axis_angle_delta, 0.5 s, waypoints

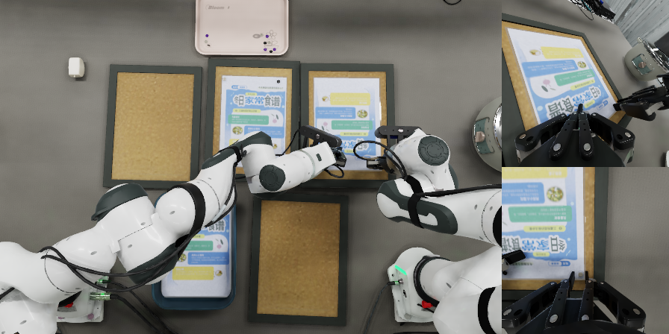R 324 -408 45, 0 1 -100, -1 -100 -1, 26. L 372 -281 43, 29 -65 -70, -44 -75 50, 0. Camera 209 -1 1267, 9 0 -100, 0 -100 0

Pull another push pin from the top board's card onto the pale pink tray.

right position: 0.1 0.0 -0.5; rotation: -0.62 -0.57 0.54 1.0; gripper: 0.0
left position: -0.1 0.2 -0.7; rotation: 0.81 0.43 0.40 1.1; gripper: 0.0
